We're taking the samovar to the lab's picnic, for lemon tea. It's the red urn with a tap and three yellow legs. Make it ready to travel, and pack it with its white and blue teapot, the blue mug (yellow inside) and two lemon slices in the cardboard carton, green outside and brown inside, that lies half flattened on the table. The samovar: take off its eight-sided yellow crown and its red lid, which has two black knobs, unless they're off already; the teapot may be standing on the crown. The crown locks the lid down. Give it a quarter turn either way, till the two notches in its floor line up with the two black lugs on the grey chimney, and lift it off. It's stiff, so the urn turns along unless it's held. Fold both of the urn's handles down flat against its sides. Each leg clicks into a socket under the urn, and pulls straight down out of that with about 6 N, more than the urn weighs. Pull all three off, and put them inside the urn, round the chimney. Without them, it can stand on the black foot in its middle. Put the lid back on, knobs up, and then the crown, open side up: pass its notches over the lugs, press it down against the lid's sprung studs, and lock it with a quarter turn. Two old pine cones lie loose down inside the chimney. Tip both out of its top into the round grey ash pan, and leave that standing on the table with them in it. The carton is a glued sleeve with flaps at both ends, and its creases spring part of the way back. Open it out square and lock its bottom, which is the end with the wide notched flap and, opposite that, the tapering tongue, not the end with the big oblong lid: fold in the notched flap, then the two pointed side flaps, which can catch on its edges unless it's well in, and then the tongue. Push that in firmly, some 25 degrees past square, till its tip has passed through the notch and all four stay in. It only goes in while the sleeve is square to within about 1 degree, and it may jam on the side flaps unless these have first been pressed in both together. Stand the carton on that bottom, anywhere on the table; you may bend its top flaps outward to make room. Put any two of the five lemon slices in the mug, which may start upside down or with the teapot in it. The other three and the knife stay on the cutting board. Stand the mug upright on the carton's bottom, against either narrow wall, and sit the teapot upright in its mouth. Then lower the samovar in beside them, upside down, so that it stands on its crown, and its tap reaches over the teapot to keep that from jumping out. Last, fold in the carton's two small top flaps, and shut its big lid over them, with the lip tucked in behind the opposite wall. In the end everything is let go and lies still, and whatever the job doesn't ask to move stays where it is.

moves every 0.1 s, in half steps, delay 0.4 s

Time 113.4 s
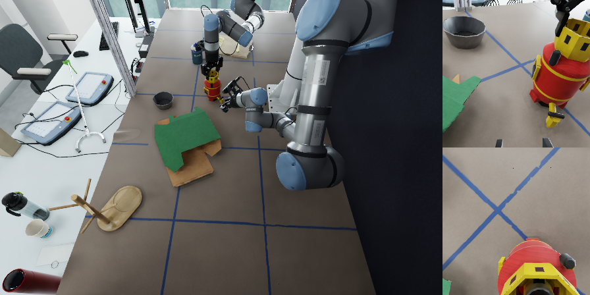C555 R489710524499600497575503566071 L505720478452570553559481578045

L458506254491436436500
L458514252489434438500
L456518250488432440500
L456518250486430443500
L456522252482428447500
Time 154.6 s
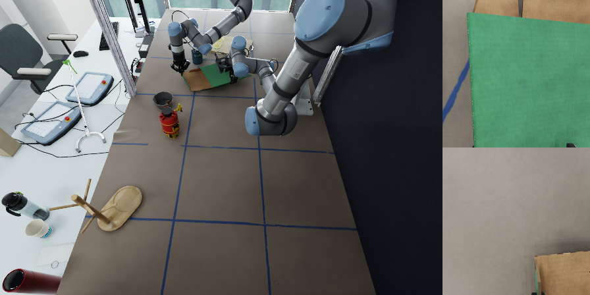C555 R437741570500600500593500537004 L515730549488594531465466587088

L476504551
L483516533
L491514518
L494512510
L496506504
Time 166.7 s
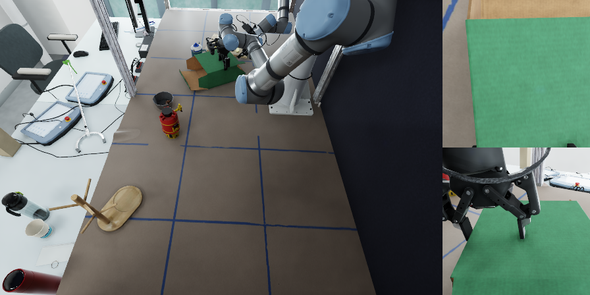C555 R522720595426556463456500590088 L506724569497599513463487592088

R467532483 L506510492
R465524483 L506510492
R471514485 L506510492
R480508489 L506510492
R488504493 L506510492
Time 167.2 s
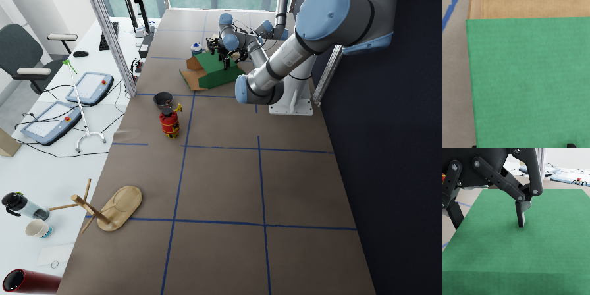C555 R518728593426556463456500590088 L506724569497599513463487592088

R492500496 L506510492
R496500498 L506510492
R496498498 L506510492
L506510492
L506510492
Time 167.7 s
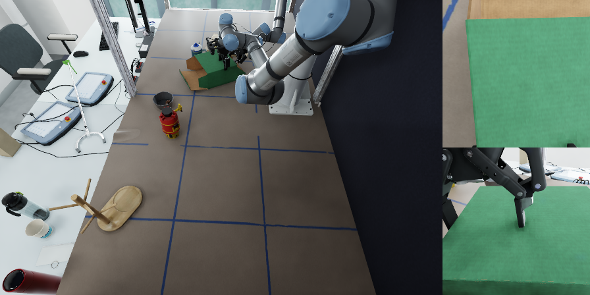C555 R515731591426556463456500590088 L506724569497599513463487592088

L506510492
L506510492
R516496505502500496500 L506510492
R534494511504500492500 L506510492
R569488515507500486500 L506510492
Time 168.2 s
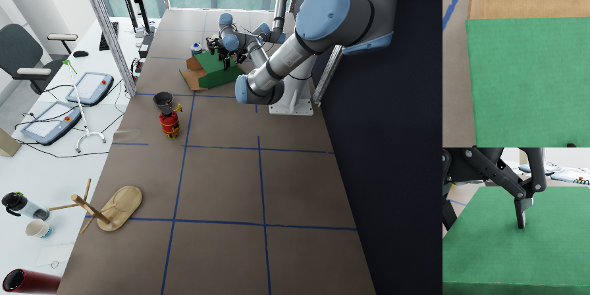C555 R514731591426556463456500590088 L506724569497599513463487592088

R599486520509500480500 L506510492
R611492479509500480500 L506510492
R612496439509500482500 L506510492
R595516416507500486500 L506510492
R578534405506500490500 L506510492
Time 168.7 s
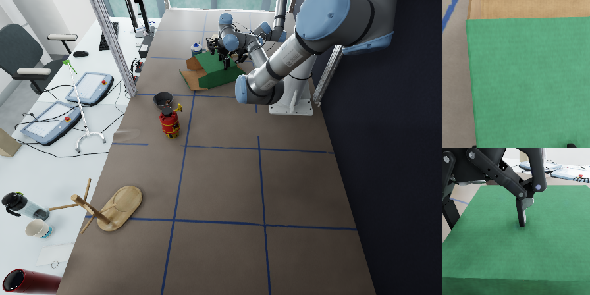C555 R517730592427558464456500590088 L506724569497599513463487592088

R551558424504500492500 L506508492
R528578449 L506508492
R501578484 L506508492
R482568511 L506508492
R465546533 L506510492
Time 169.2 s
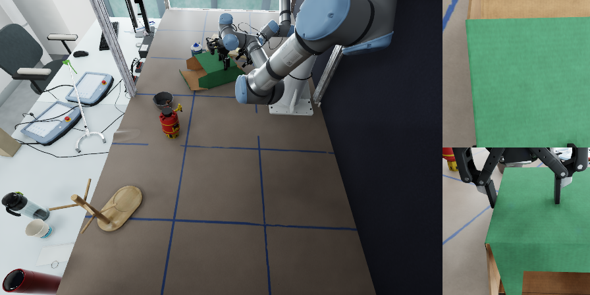C555 R532731584432566467456500590088 L506724569497599513463487592088

R454526548 L506510492
R448512548 L506510492
R446504544 L506510492
R445500536 L506510492
R447500528 L506510492
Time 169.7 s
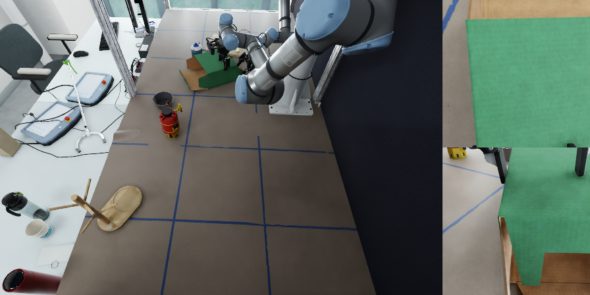C555 R532740581434567467456500590088 L506724569497599512463487592088

R471484531 L506510492
R493468536 L506510492
R518446555 L506510492
R535426571 L506510492
R514434602 L506510492
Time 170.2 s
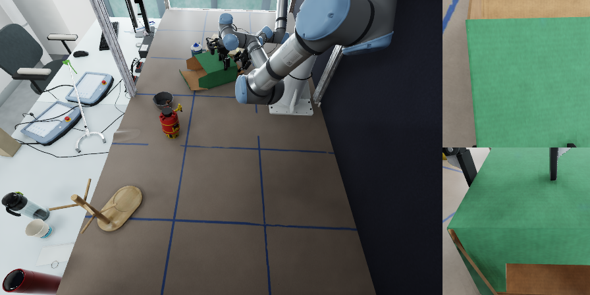C555 R524741587434567467456500590088 L506724569497599513463487592088

R487448629 L506510492
R462474638 L506510492
R444496642 L506510492
R450532604 L506510492
R463564568 L506510492
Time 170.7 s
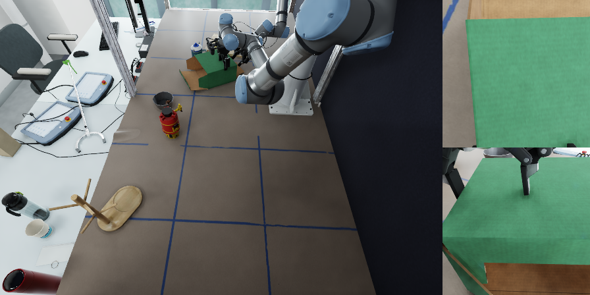C555 R525733596434567467456500590088 L506724569497599513463487592088

R481572523 L506510492
R493570486 L506510492
R502550456 L506510492
R509532436 L506510492
R507518428 L506510492
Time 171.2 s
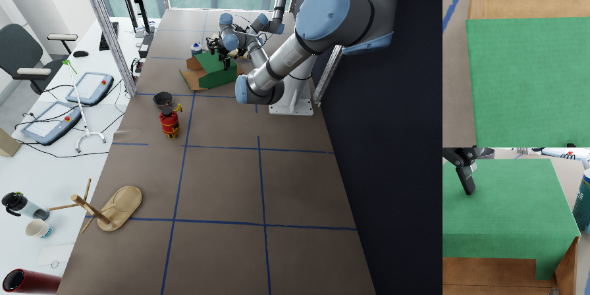C555 R518734613434567467456500590088 L506724569497599513463487592088

R503508428 L506510492
R495502434 L506510492
R489498438 L506510492
R506502460 L506510492
R527508479 L506512492
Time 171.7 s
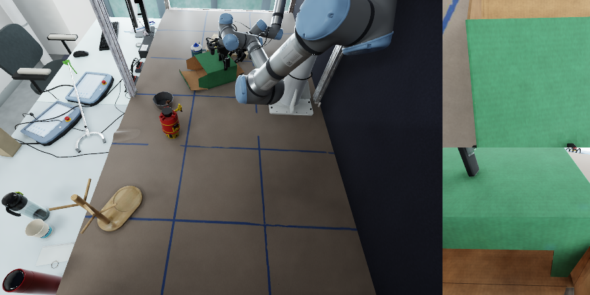C555 R518741607433567467456500590088 L506724569497599513463487592088

R552514494 L506512494
R570520501 L506512494
R560522494 L506512494
R543520480 L506512492
R511516470 L506512492
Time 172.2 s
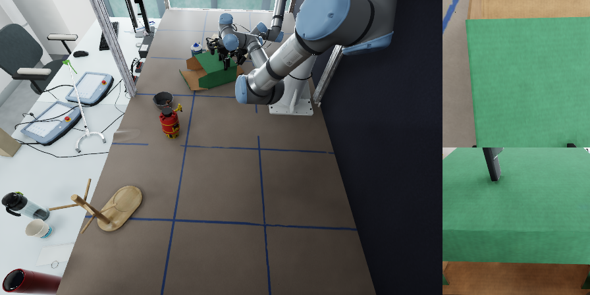C555 R518741600434567467456500590088 L506724569497599513463487592088

R485512467 L506510492
R463508466 L506510492
R449506468 L506510492
R445504470 L506510492
R443502472 L506510492
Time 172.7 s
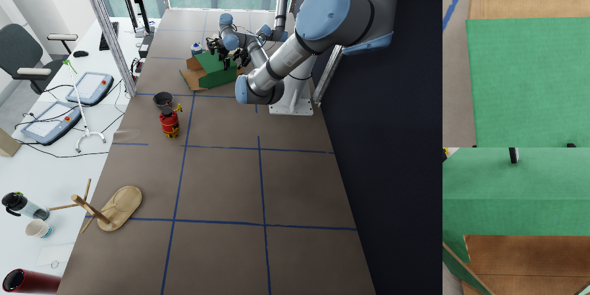C555 R525744598434567467456500590088 L506724569497599513463487592088

R447502474 L506510492
R449502476 L506510492
R463502482 L506510492
R476502489 L506510492
R488502494 L506510492
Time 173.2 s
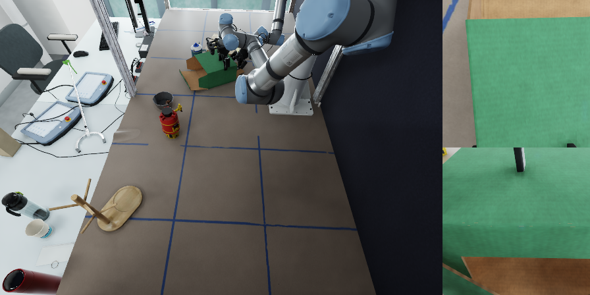C555 R518745593434567467456500590088 L506724569497599513463487592088

R494502498 L506510492
L506510492
L506510492
L506510492
L506510492
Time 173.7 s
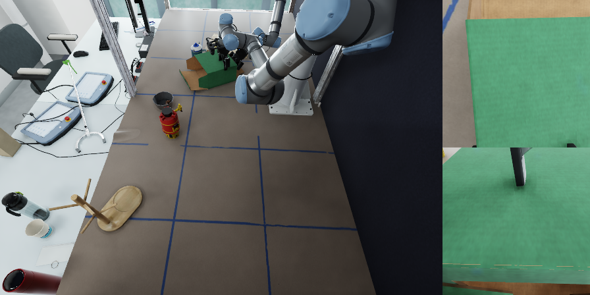C555 R512745590434567467456500590088 L506724569497599513463487592088

L506510492
R518500509502500498500 L506510492
R537498518502500496500 L506510492
R574496535506500490500 L506510492
R602494548507500484500 L506510492
R622494557517500465500 L506510492
R633492563526500447500 L506510492
R627492561535500426500 L506510492
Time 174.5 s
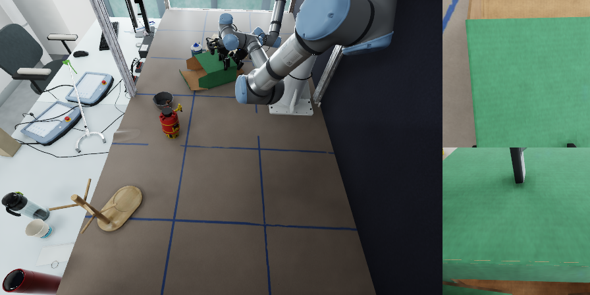C555 R513745591434568468456500590088 L506724569497599513463487592088

R616492557544500410500 L506510492
R598508550546502406500 L506510492
R584524545546502406500 L506510492
R555538528533502429500 L506510492
R529550513522502451500 L506510492
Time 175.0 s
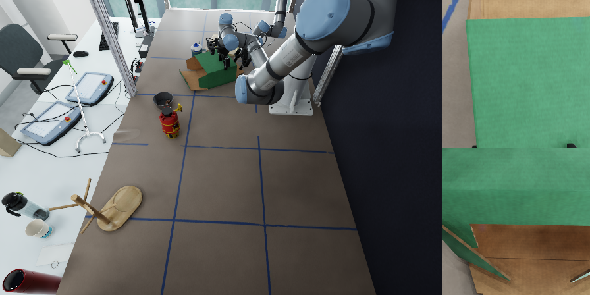C555 R530745599450583475455500589088 L506724569497599513463487592088

R508544502511502472500 L506510492
R494538496505502486500 L506510492
R492524494502500494500 L506510492
R492514494 L506510492
R496508496 L506510492
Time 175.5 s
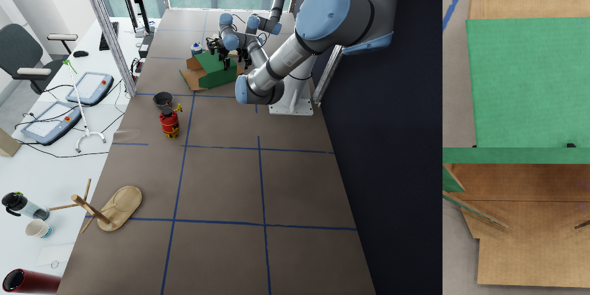C555 R541749604488599495456500590088 L506724569497599513463487592088

R498504498 L506510492
L506510492
L506510492
L506510492
L506510492
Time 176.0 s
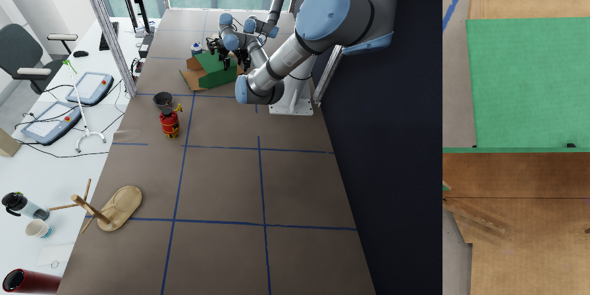C555 R540753604492600496456500590088 L506724569497599513463487592088

R500498500 L506510492
R498496498 L506510492
R498496498 L506510492
R498496498 L506510492
R498496496 L506510492
R498496496 L506510492
R498496496 L506510492
R498498498 L506510492
R498496498 L506510492
R498492498 L506510492
R496482498 L506510492
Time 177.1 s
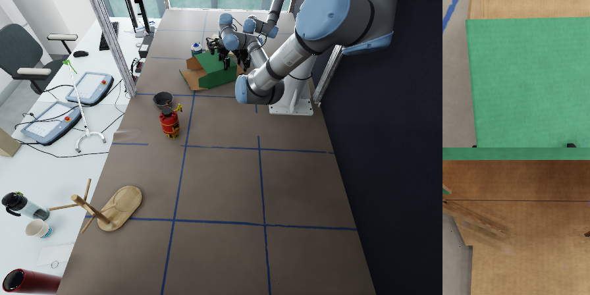C555 R540753604493600496456500590088 L506724569497599513463487592088

R492472496 L506510492
R486456493 L506510492
R480442491 L506510492
R482452493 L506510494
R486464495 L506510494
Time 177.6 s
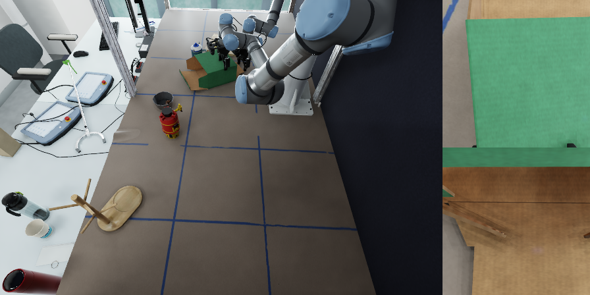C555 R539752603493600496456500590088 L506724569497599513463487592088

R492480496 L506510494
R496490500 L506510494
R500500500 L506510494
R500500500 L506510494
L506510494
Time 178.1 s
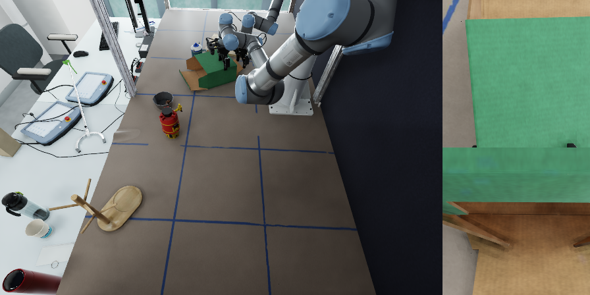C555 R537745602493600496456500590088 L506724569497599513463487592088

L506510494
L506510494
L506510494
L506510494
L506510494
L506510494
L506510494
L506510494
L506510494
R504506502493500514500 L506510494
R508512506487500527500 L506510494
R506518506476502551500 L506508494
R504520506465502572500 L506508494
R484504497461502580500 L506508494
R467484487459502582500 L506508494
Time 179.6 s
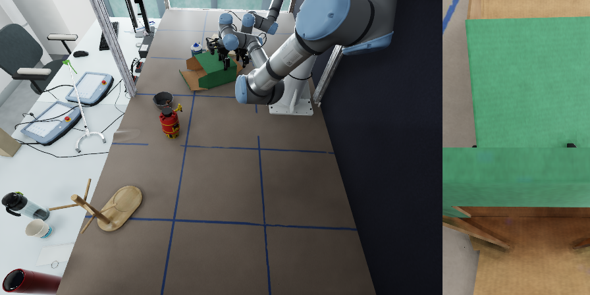C555 R537744602491599495456500590088 L506724569497599512463487592088

R451462480463502574500 L506508492
R441446476467502565500 L506510492
R435444473470500557500 L506510494
R429446471474500551500 L506510494
R427458467480500543500 L506510494
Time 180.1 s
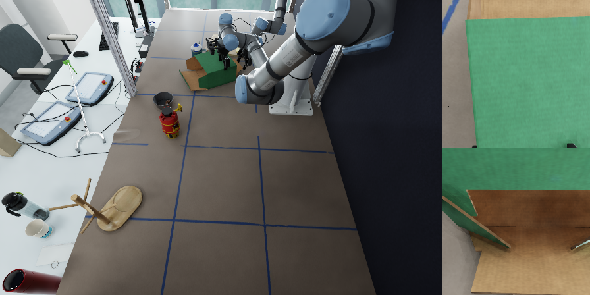C555 R535746601458589480456499590088 L506724569497599512463487592088

R424470465482500537500 L506510494
R431484469487500527500 L506508494
R435494471489500520500 L506508494
R443502474493500514500 L506508494
R447508478494500512500 L506510494
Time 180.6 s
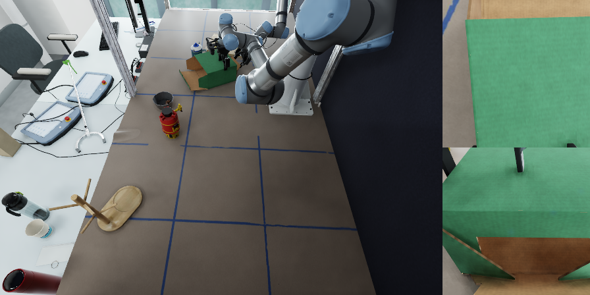C555 R526739597435569468456500590088 L506724569497599512463487592088

R451510480496500508500 L506510494
R455512480498500506500 L506510494
R457512482 L506510494
R459512482 L506508494
R469508487 L508508494
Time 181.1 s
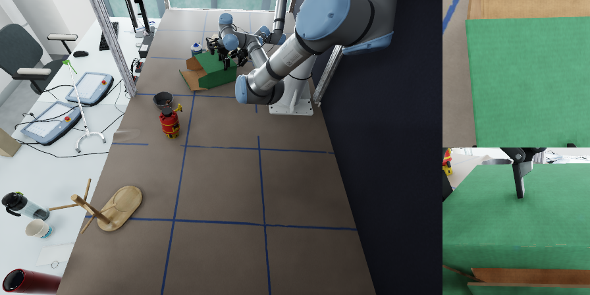C555 R517739592428559464456500590088 L506724569497599512463487592088

R478506491 L508508494
R498500500 L508510494
R514494509 L508510494
R531490517 L508510494
R543486522 L508510494
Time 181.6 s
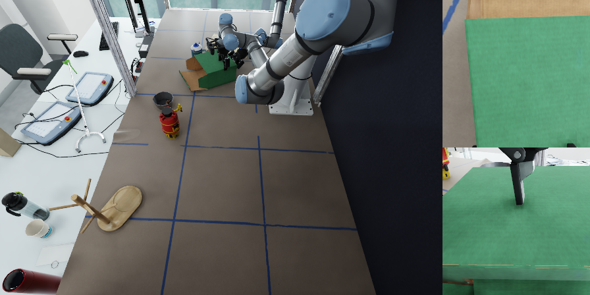C555 R511740590427558464456500590088 L505724569497599512463487592088

R580488541502500496500 L508510494
R612492555504500492500 L508510494
R627496563506500488500 L508510494
R631498565507500486500 L508510494
R608498554507500488500 L508510494
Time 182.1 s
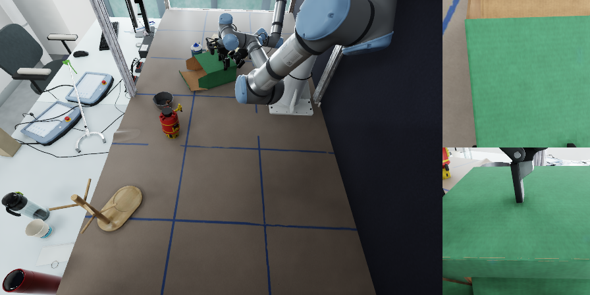C555 R514740591427558464456500590088 L505724569497599512463487592088

R584498543506500490500 L508510494
R555498530504500494500 L508510494
R533500519 L508510494
R516500511 L508510494
R508500506 L508510494
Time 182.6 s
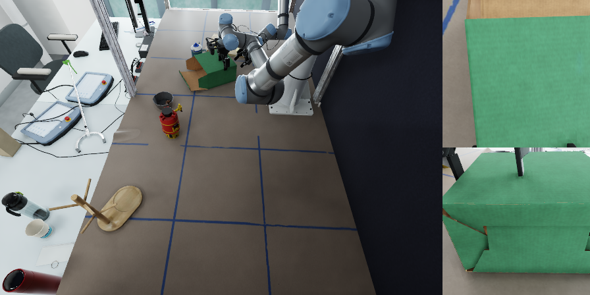C555 R531739599430563466456500590088 L505724569497599512463487592088

R502500504 L508510494
L508510494
L508510494
L508510494
L508510494
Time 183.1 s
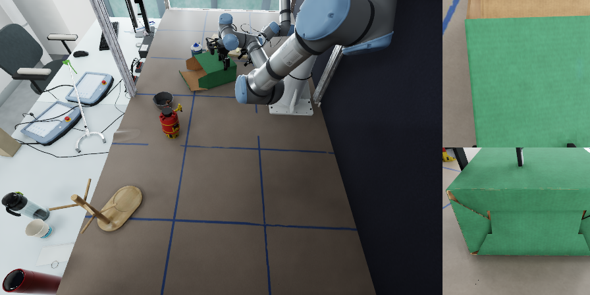C555 R536739602431564466456500590088 L505724569497599512463487592088

L508510494
R494472504504500492500 L509490488
R490444510509500484500 L511470484
R479390523517500467500 L515436463
R471346535524500453500 L516404449
R454314540530500439500 L516382413
R442296542535502428500 L519374379
R401330522539502422460 L522370353
R362370504539502418460 L523370335
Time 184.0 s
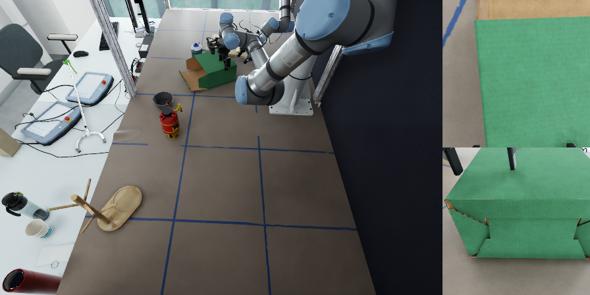C555 R535733603436570468456500590088 L507721566497599511463489592088

R329420479537502418460 L525370327
R302456462535502421490 L525370323
R286480449533502423460 L523380337
R275492439533502425465 L522390351
R271498433531502425480 L519414383
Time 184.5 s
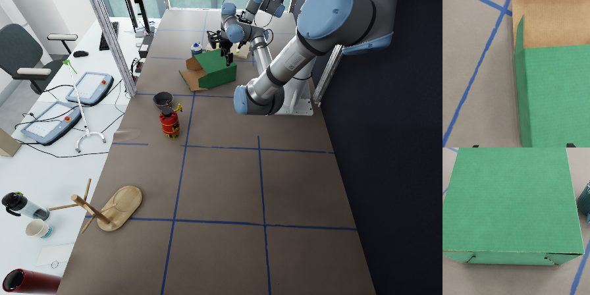C555 R522710607465593485455497589084 L509703549497599511463488592088

R271500431533502427482 L514434411
R271502431533502427485 L512458441
R273504431533502427493 L507476466
R293502438529502433500 L505486482
R314500444528502439500 L504494490
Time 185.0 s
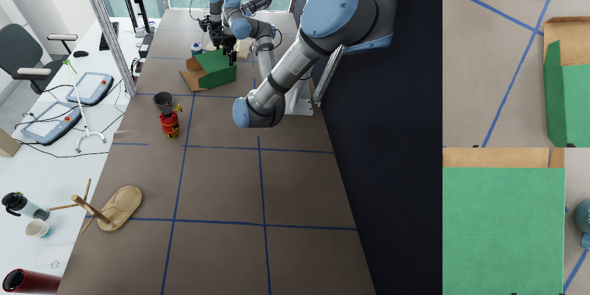C555 R491710601505600505455498589041 L512686526497599511463488592088

R354498456522502451500 L502496494
R389496467516500461500 L502498496
R429494479511500474500
R459492488507500484500
R480494495504500492500
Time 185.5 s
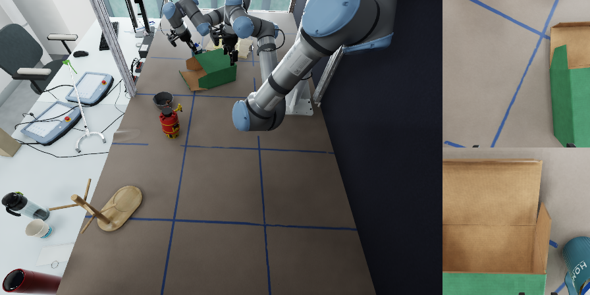C555 R458713592539590521455499589030 L513682521497599511463488592088

R490494496
R494496498
R494496498
R496496498
R496498500
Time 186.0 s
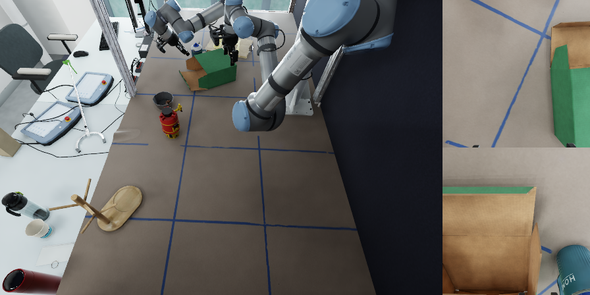C555 R448713588551582526456500590030 L513682520498599511463489592088

hold
hold
hold
hold
hold
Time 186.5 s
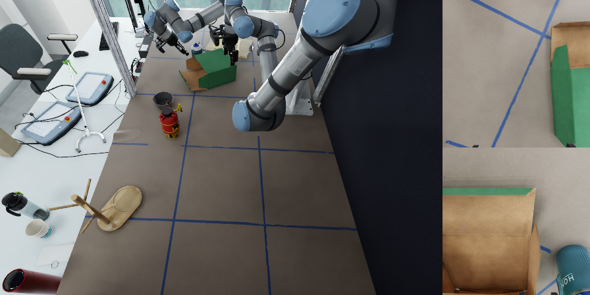C555 R447712588552582526456500590030 L513682520498599511463489592088

R512516506
R522532511
R539556520
R553576524
R555578522
R551572520
R543562516
R539556514
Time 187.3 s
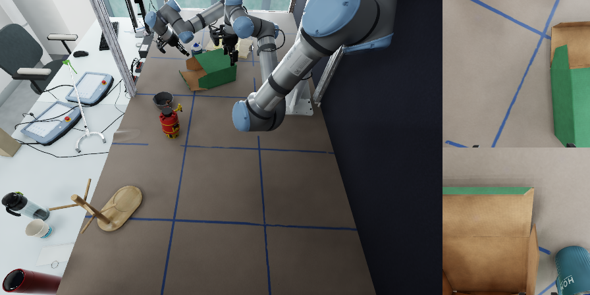C555 R449715590551582526455500590030 L513682520498599511463489592088

R533550513
R530546511
R524534507
R518524503
R512514502
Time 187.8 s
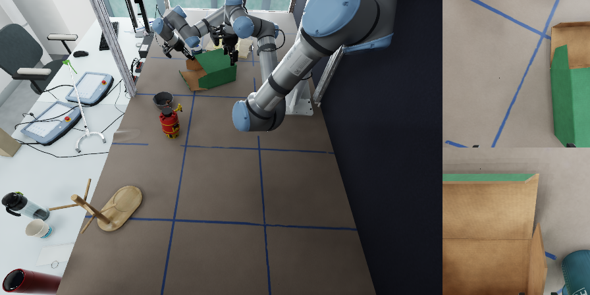C555 R455724593551582526455500590030 L513682520498599511463489592088

R508510500
R506506498500500500470
R504504498500500500470
R502502498500500500470
hold
